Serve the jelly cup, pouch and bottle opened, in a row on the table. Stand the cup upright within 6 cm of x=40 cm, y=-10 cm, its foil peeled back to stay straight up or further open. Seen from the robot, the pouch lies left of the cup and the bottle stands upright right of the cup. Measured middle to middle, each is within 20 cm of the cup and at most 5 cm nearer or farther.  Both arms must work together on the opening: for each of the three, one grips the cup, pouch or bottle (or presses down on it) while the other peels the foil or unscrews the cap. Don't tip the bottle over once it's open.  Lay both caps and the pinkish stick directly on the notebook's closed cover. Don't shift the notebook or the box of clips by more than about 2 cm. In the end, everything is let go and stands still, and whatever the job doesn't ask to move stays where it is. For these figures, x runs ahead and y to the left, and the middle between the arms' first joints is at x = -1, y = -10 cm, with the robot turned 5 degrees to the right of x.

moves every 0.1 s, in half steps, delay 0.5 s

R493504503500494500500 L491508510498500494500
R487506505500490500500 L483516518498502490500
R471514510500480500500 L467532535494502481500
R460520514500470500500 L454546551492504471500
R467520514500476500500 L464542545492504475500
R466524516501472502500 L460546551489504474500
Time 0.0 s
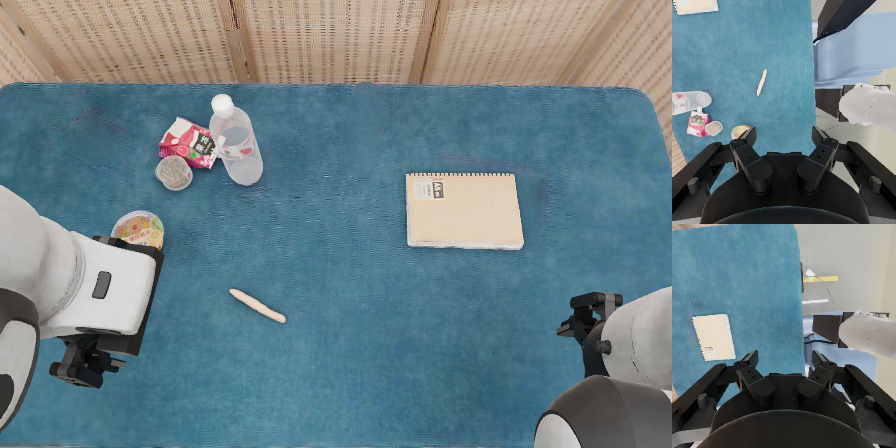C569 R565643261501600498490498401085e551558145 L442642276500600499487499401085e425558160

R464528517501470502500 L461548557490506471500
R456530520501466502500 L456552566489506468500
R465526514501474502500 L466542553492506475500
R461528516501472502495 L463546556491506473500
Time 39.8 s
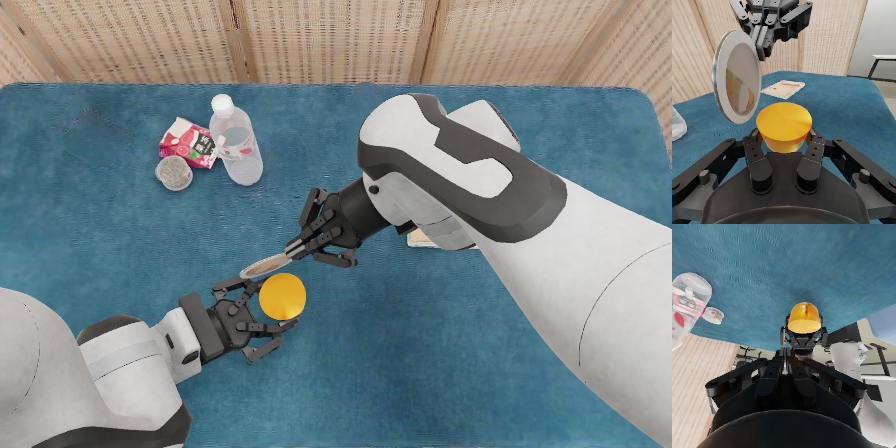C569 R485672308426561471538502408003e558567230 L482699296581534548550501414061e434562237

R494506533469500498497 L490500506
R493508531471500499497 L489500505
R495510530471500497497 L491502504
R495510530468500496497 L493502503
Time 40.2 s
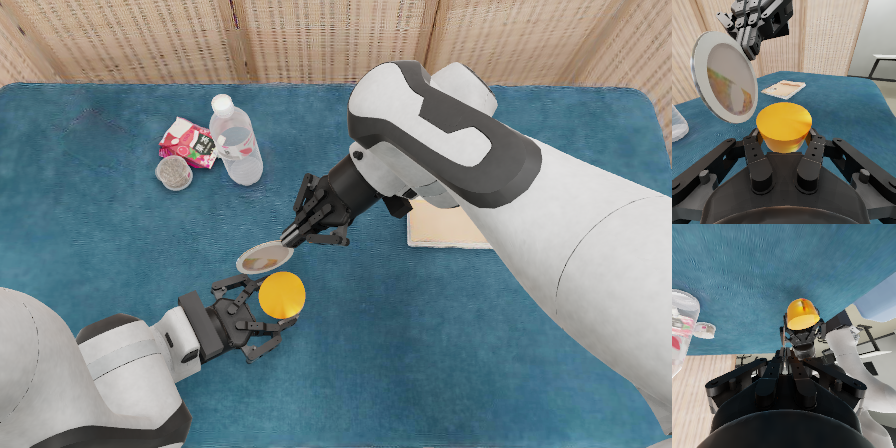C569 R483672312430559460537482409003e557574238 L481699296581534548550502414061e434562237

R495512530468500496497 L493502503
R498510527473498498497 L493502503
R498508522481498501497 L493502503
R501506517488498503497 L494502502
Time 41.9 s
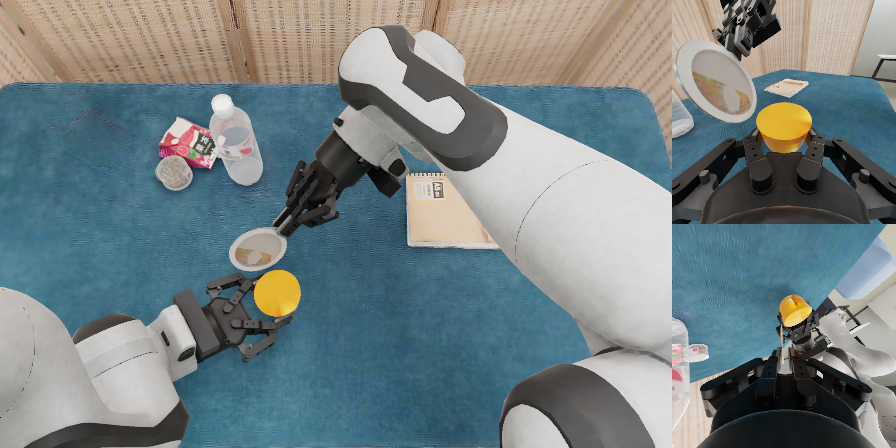C569 R481672317435553446534456417021e555587248 L478700297579536550553500415061e433562237

R502516514 L519486499503504497490
R502516514 L519486499504504498490
R502516514 L519486499504504498490
R500516515 L519486499504506498490
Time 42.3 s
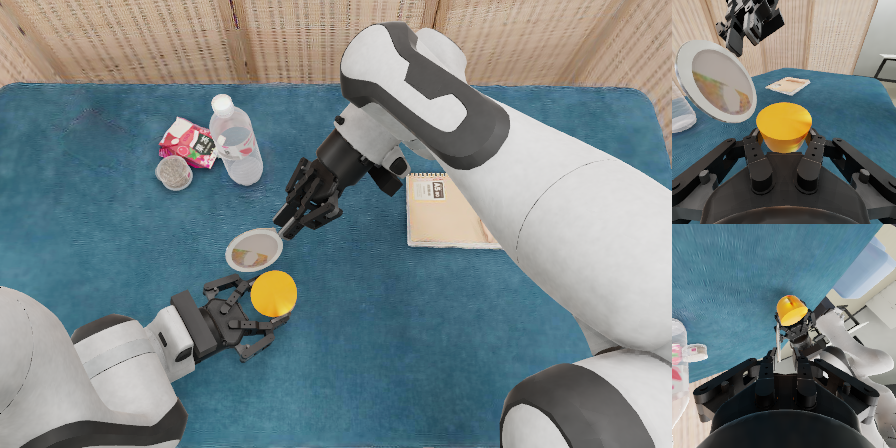C569 R481672317435553445534456417026e555587248 L478700297579536550554499416061e433562238

R503508523 L518486497504506498490
R509496527501502502500 L518486497504506498490
R512476540507506495500 L518486497504506498490
R514460550511510489500 L518486497504506498490
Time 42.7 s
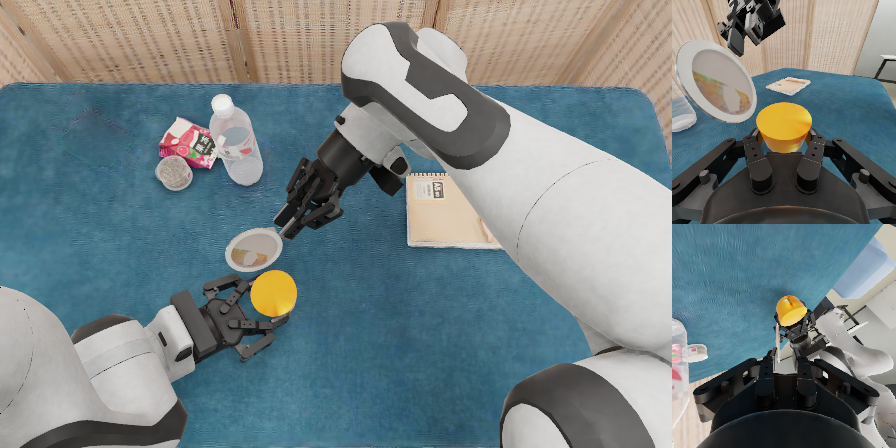C569 R482672317435553445534456417026e555588249 L478700297579536550554499416061e433562238

R508446562514514481508 L518486497504506498490
R502436568518518475508 L520486496504506498490
R497448555516516476506 L517488495504506498490
R482450557522518474505 L522488491504508498490
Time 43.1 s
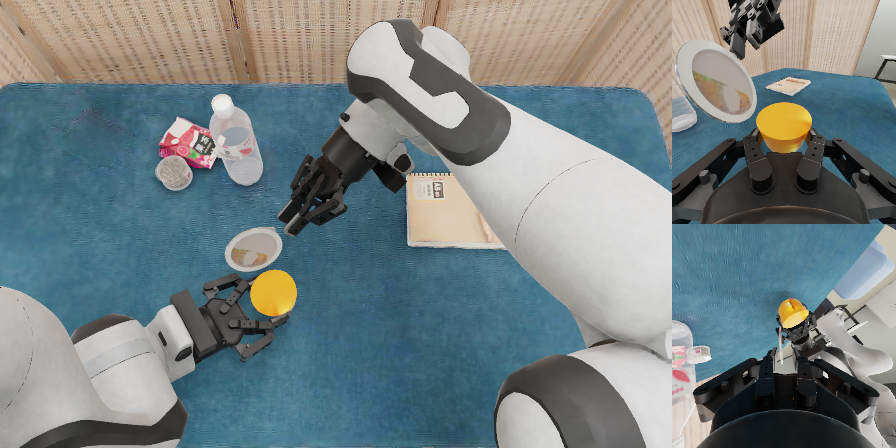C569 R484673320434553446533456417026e555589250 L478700298579536550554499416061e433562238

R471454560523522471505 L527490487502512499490
R468462554522522474500 L527490487502512499490
R460460555524524475506 L537496480502520499490
R455458560526526474506 L545500477502524499490
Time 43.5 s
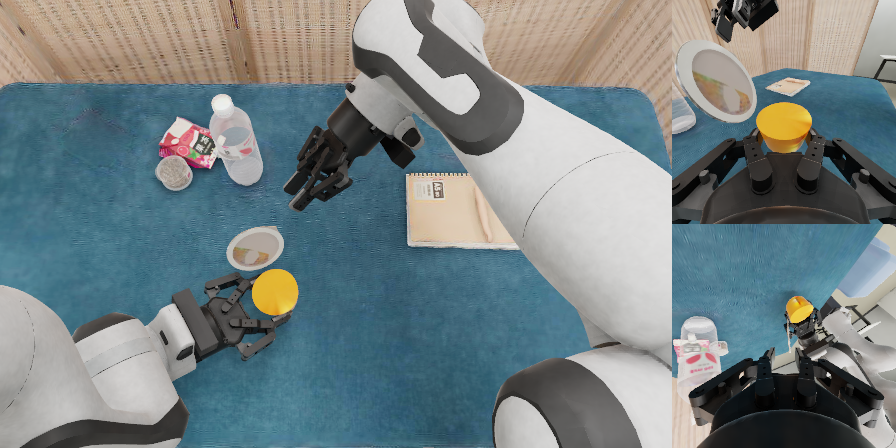C569 R485664329436561454524458412034e553587249 L479700298579536550553499415061e433562238

R462464555523524477500 L543504478500524500490
R457464559525524477505 L548514476500526500490
R453466565527528476505 L552526474498530501490
R458474561524524479500 L547530476498528501490
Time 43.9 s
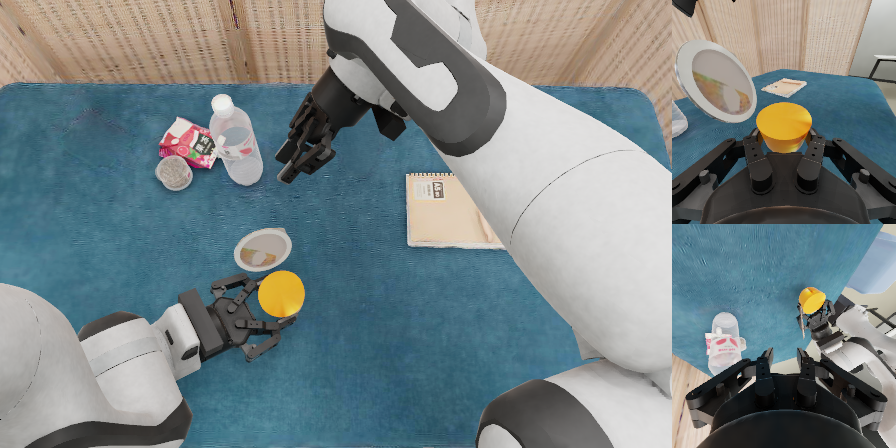C569 R480656338441574467509466407042e548584246 L483699296582535545548500412061e434562238

R451480564525526481505 L542534481497526499490
R450486568525526481505 L533536484499522498490
R455492568524524484500 L527534487499520498490
R455498564521522487500 L520528492499514498490
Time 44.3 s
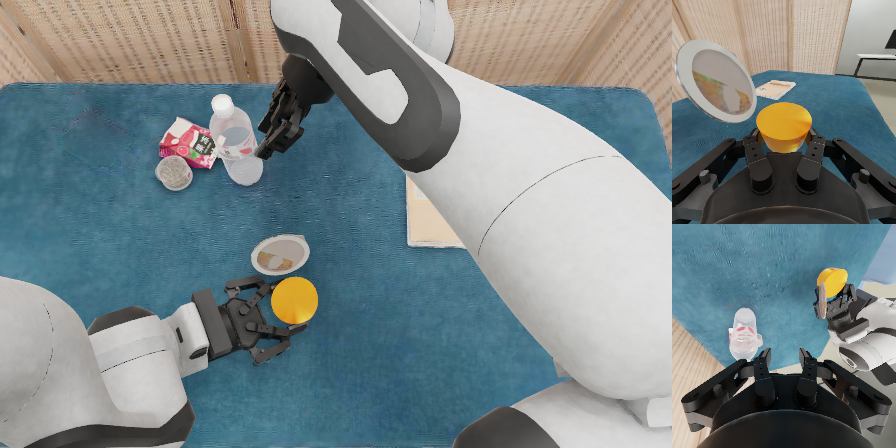C569 R474651345447582480496474403050e544582244 L488700293586535537539501408061e435563239

R461504562518518491500 L515522494501512497490
R467508557517516493500 L510516494501510497490
R472510553516514496500 L510512494503508497490
R481508543512510497500 L508508494503506497490
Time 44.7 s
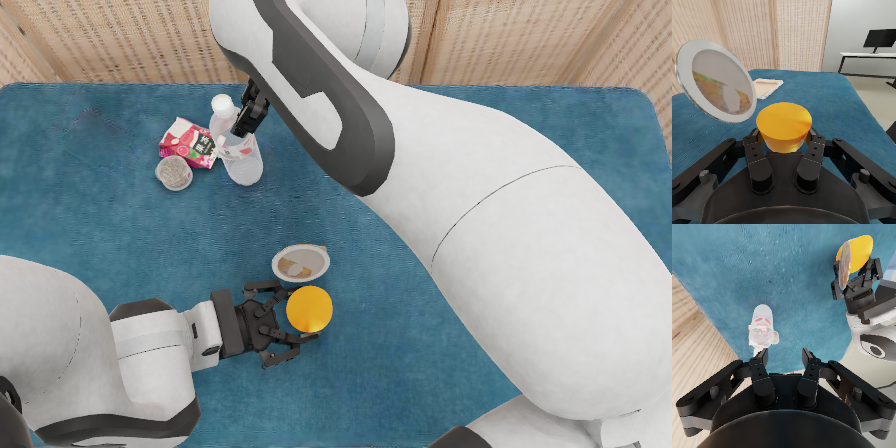C569 R467648352454589495483486402054e538582243 L493704291589536527529500404061e437566243

R483506537510510498505 L508506492503506497490
R486506534510508498505 L508506492503506497490
R484506535510508498500 L508504492503506497490
R481506534511508500500 L506506493503504497490
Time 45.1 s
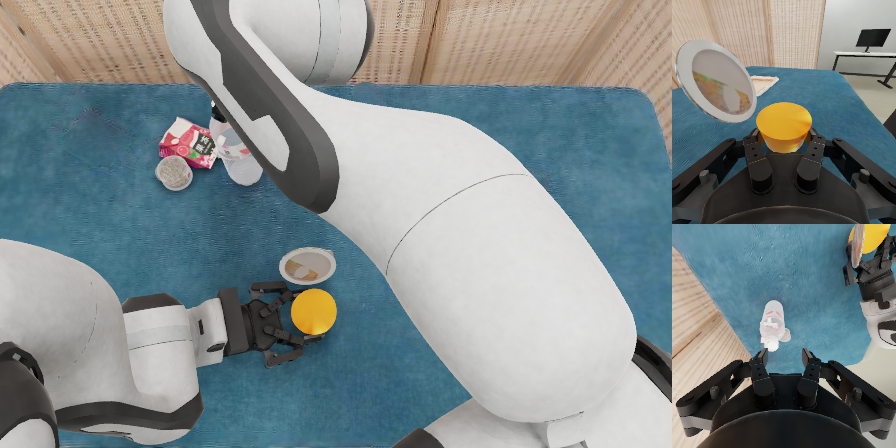C569 R462647357459591504476493403054e533585244 L494707291590536524526499403061e437569246

R482506531511506500500 L506504493503504497490
R487506527509506501500 L506506493505504496490
R492504523507504501500 L506508493505504496490
R495504519507504501500 L506506493505504496524
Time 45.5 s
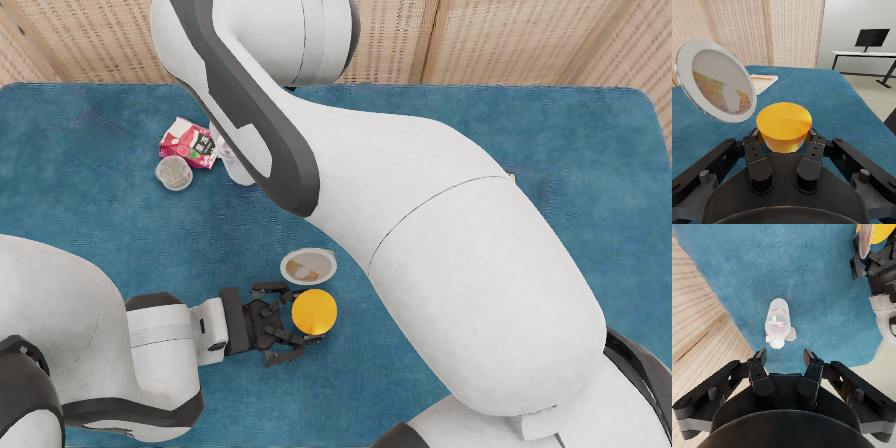C569 R460648360460592507473496404059e531588245 L494708291590536523525499403061e437569247

R495502519506504500500 L506504493505504496524
R496502517506504500500 L507502495505504496524
R494502518506504500500 L507500495505504496518
R495504515505502502500 L504502494503504497510
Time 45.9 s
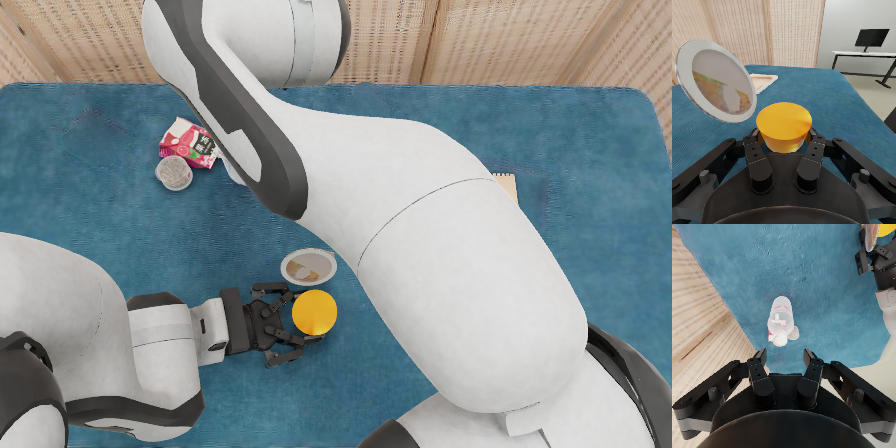C569 R458648361461592509472497404059e530589245 L494709291590537523525499403061e438570248

R495504515505502502500 L503504492
R495504515505502502500 L503504490
R495504515505502502500 L503504490
R495504515505502502500 L503504490
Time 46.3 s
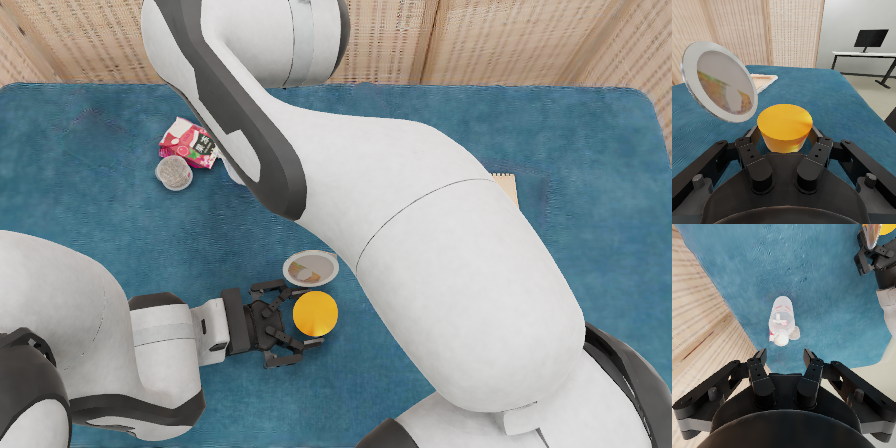C569 R459648362461592509471498404059e530589245 L494709291591536523525499403084e438570248

R495504515505502502500 L503504490
R495504515 L503504490
R496502510 L501506491
R496500506 L500506494
R497498503 L499504498
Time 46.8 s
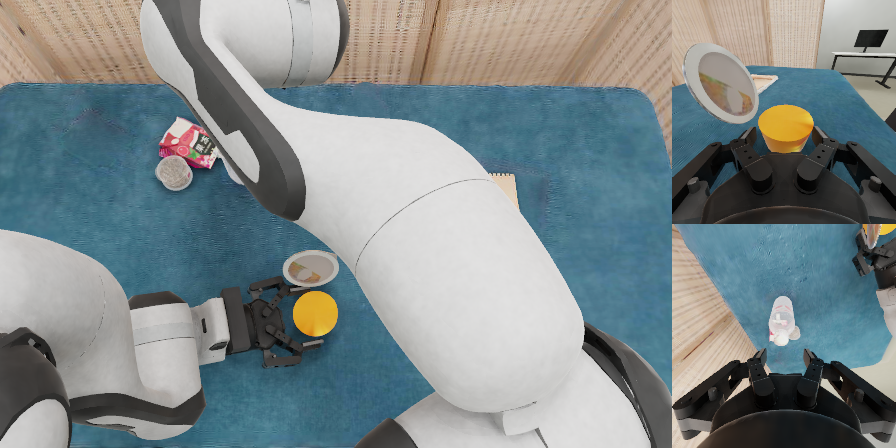C569 R458648362461592510471498404059e530589245 L494709291591536523525499403085e438570249

hold
hold
hold
hold
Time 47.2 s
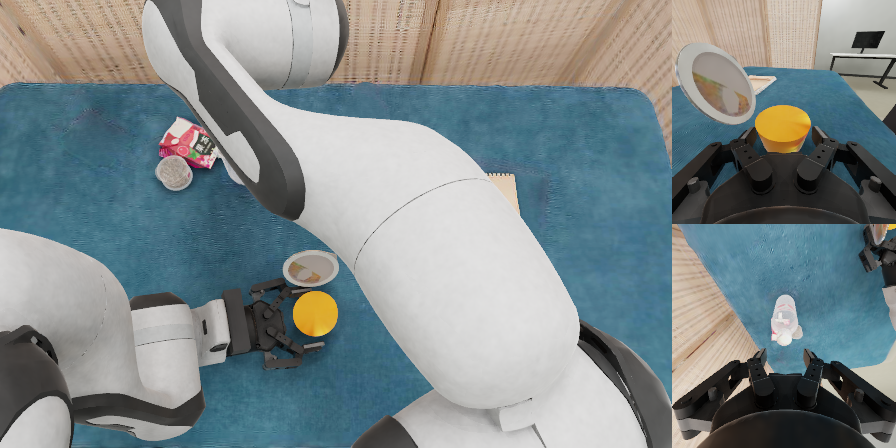C569 R458649363461591511471499404059e530590246 L495709290591535521523499403085e438571249

hold
hold
hold
hold
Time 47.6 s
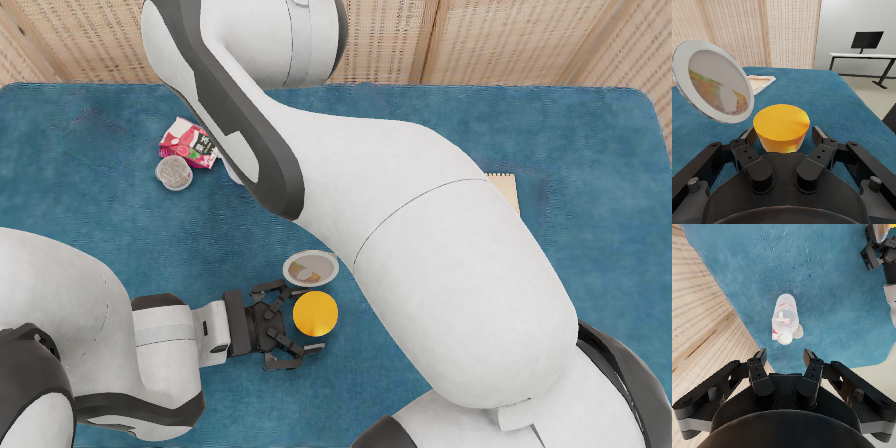C569 R458648364461591512470500404059e530590246 L495709290591535521523499403085e438571249

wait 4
R500510500 L490496497
R500520500 L481494495
R502534499 L462484492
R501546497 L447472487
R502552495 L434454482
R501552493 L427434476
R501540493 L441434479
R501528493 L450418477
R501518493 L459412478
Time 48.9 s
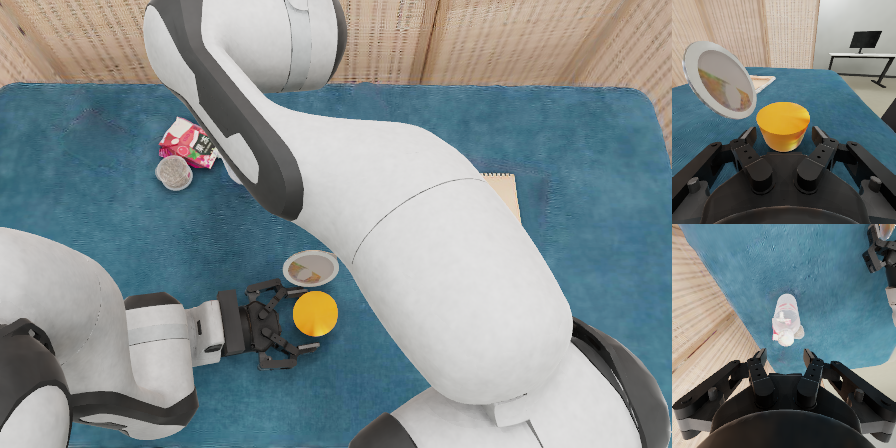C569 R458652365461591512470500405059e529591246 L491709290592535521522500402085e436570249

R501512491 L463410478
R501508491 L473428481
R501504491 L480434482
R501502491 L484442483
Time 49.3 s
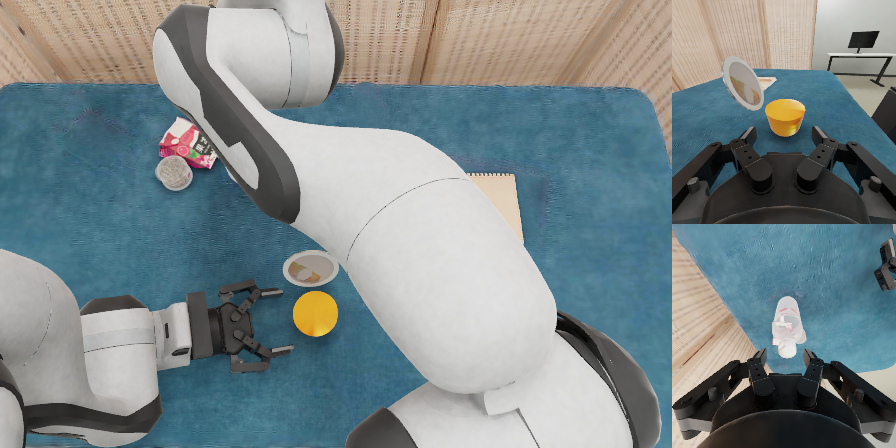C569 R458659365461591512469500405059e529593247 L481704288592534521522501402085e431566244

R501502491 L487446484
R501502491 L488450486
R501502491 L490456487
R501502491 L493460488
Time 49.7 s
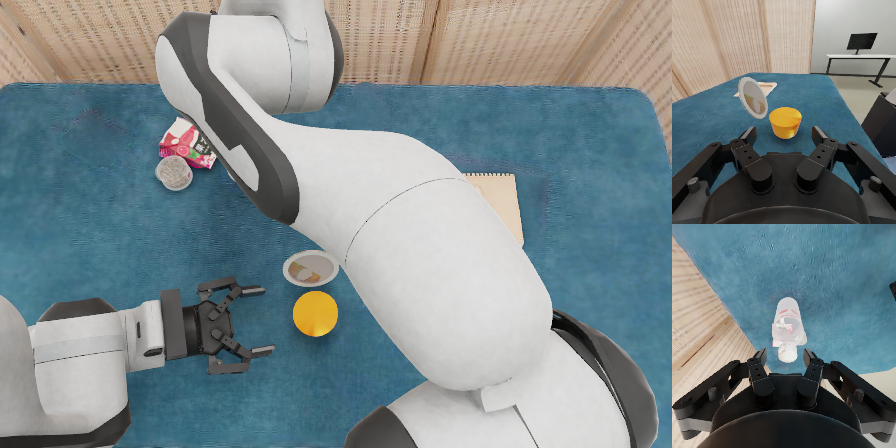C569 R458660365461591512469500405059e529593247 L476695287592534521522501402085e429561235

R501502491 L493464488
R501500491 L493466488
R501498491 L493466488
R499494492 L494470490
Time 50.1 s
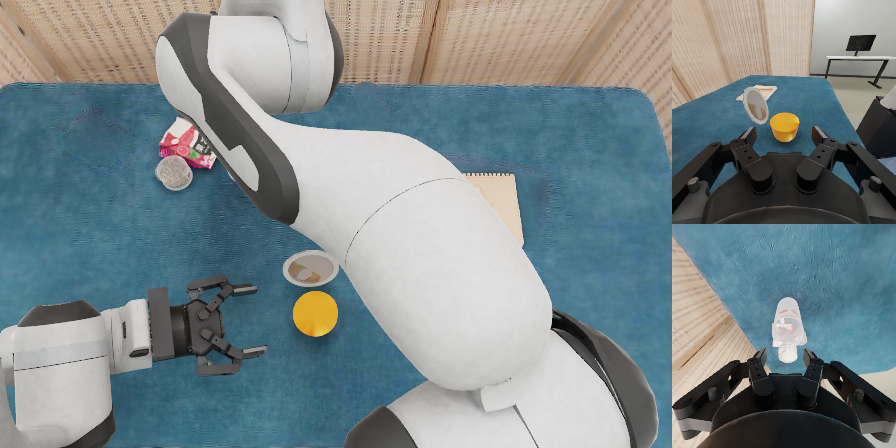C569 R458660365461591512469500405059e529593247 L474689286592534521522501402085e428558229

R500492494 L495476489
R500492494 L496480491
R500492494 L498486490
R500492494 L498488490
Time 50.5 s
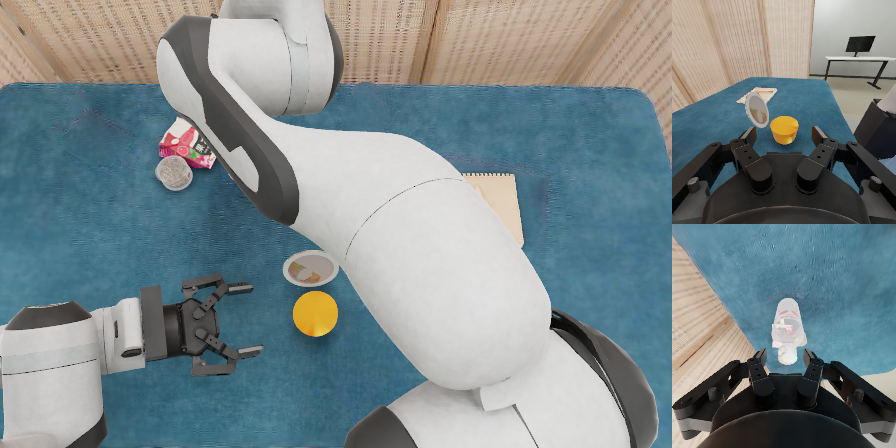C569 R458661365462591512470500405059e529593247 L473686286592534521522501402085e428556225

R500492494 L498490490
R500492494 L499490492
R500494494 L497488493
R500496496 L497488493
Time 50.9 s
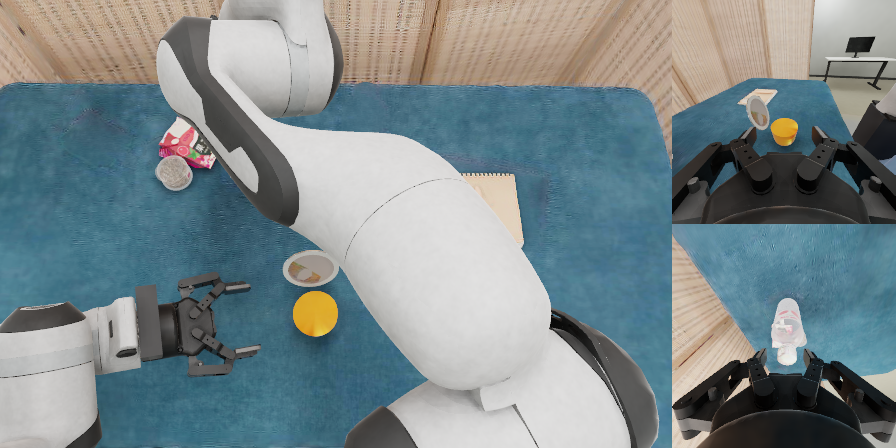C569 R458661365462591512471501404059e529593247 L473684286592534521522501402085e428555223

R503498497 L497488493
L499488492
L499488492
L499490492
L498492494
